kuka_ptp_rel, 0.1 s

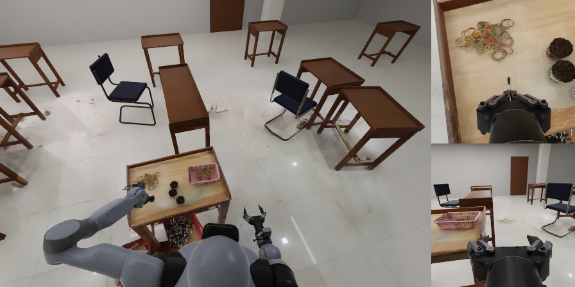R joints -101 70 30 129 17 -13 -2, 409 -196 314, 95 18 -27, 19 -98 0, 90. L joints -58 -9 120 -103 -119 31 -30, 442 459 228, 36 5 -93, 14 -99 0, 3. Camera -78 11 1427, 66 3 -75, 6 -100 1

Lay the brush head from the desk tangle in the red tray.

L: PTP_REL {A1 -0.11, A2 0.87, A3 0.13, A4 -2.80, A5 -0.20, A6 -1.11, A7 -2.40}
L: GRIP(0.0)
